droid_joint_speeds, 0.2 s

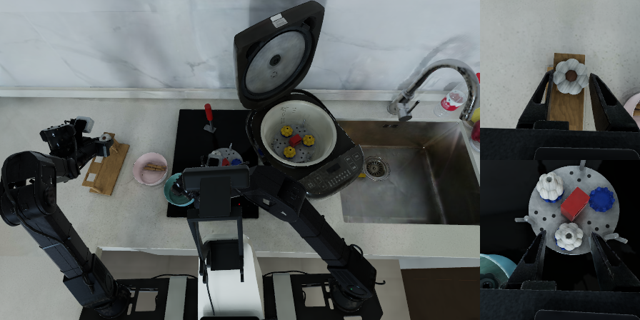R joints 63 133 -91 15 -57 59, 327 30 266, 67 -13 -73, -20 -98 -1, 51. L joints 19 103 -51 -25 -23 15, 446 407 315, 71 -12 -69, -17 -99 0, 39. Camera 20 -43 1116, 39 0 -92, -3 -100 -1

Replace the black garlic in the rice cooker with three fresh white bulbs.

[0.02, -0.05, -0.40, 0.51, 0.36, 0.50, 0.60, 0.06, -0.28, -0.28, 0.63, -0.03, 0.06, 1.00]
